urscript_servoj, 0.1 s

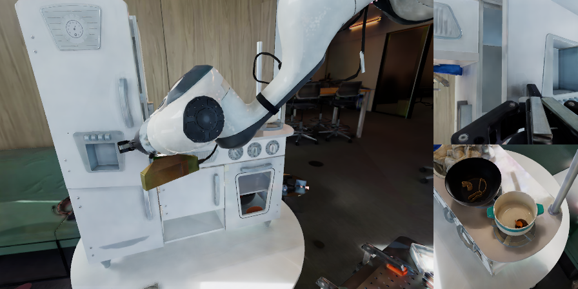R joints 20 16 26 -114 -116 142 125, 588 470 274, 92 19 -34, -21 98 -1, 0. Camera -5 536 453, 83 -45 -31, -48 -87 -3
servoj([0.3513, 0.2733, 0.4488, -1.9827, -2.0245, 2.4757, 2.1790])
rq_move(255)

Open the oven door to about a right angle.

servoj([0.3084, 0.2864, 0.4215, -1.9416, -2.0663, 2.5525, 2.1795])
